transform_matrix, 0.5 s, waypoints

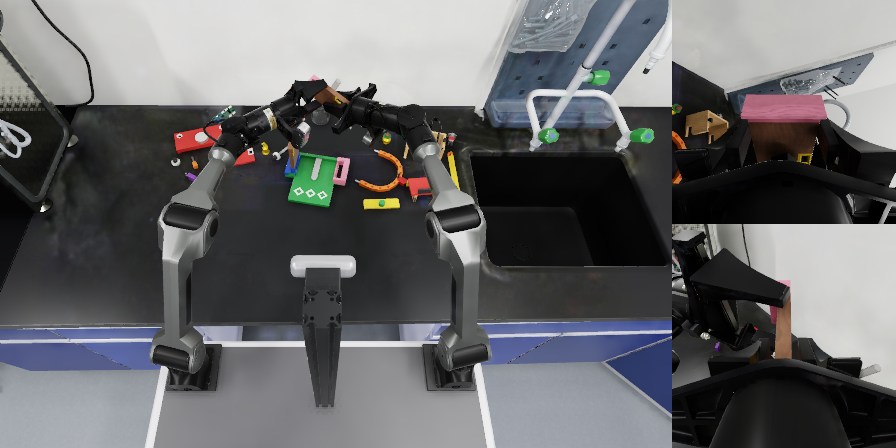R 558 -25 317, 56 78 -26, 82 -57 5, 28. L 570 8 329, 57 -82 -2, -21 -17 96, 64. Camera -199 -12 1038, 50 -2 -87, -1 -100 2
right matrix: 0.113 0.819 0.563 0.558 0.238 -0.572 0.785 -0.025 0.965 0.045 -0.260 0.317; gripper: 0.028
left matrix: 0.793 -0.212 0.570 0.570 0.545 -0.171 -0.821 0.008 0.272 0.962 -0.020 0.329; gripper: 0.064

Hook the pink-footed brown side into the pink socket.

right matrix: 0.094 0.806 0.584 0.559 0.236 -0.588 0.774 -0.027 0.967 0.066 -0.246 0.329; gripper: 0.000
left matrix: 0.794 -0.212 0.569 0.570 0.543 -0.172 -0.822 0.008 0.272 0.962 -0.021 0.329; gripper: 0.022
